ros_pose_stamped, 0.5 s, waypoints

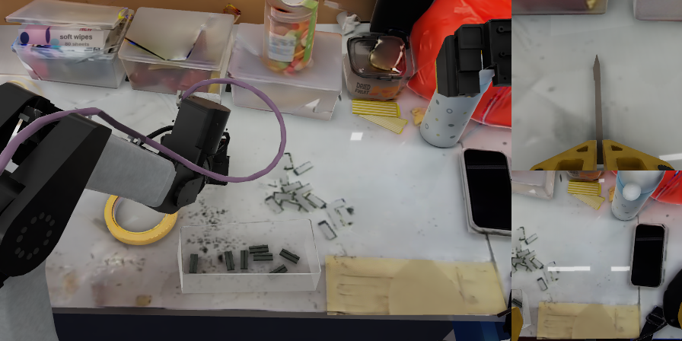R 275 -273 313, 49 0 -87, 1 -100 1, 94. L 400 66 29, 75 -5 -66, -10 -99 -3, 3. Camera -119 -1 707, 58 -2 -82, -2 -100 2
right_pose: {position: {x: 0.2754, y: -0.2733, z: 0.3130}, orientation: {x: 0.967, y: 0.008, z: 0.253, w: 0.003}}
right_gripper: {position: 0.0944}
left_pose: {position: {x: 0.4000, y: 0.0663, z: 0.0288}, orientation: {x: 0.910, y: -0.051, z: 0.413, w: 0.004}}
left_gripper: {position: 0.0032}

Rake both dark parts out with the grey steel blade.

right_pose: {position: {x: 0.2753, y: -0.2733, z: 0.3131}, orientation: {x: 0.967, y: 0.008, z: 0.253, w: 0.003}}
left_pose: {position: {x: 0.4174, y: 0.0484, z: 0.0458}, orientation: {x: 0.898, y: -0.085, z: 0.431, w: 0.038}}
left_gripper: {position: 0.0000}
